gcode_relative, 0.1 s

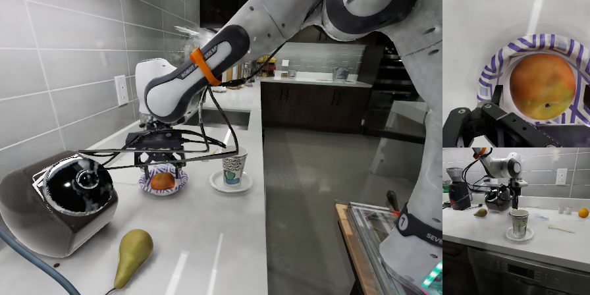R 686 -43 48, -2 0 -100, 94 33 -2, 89. Camera 368 491 422, 22 -89 -40, -97 -26 4

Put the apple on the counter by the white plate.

G91 G1 X-0.4 Y-0.1 Z-2.9
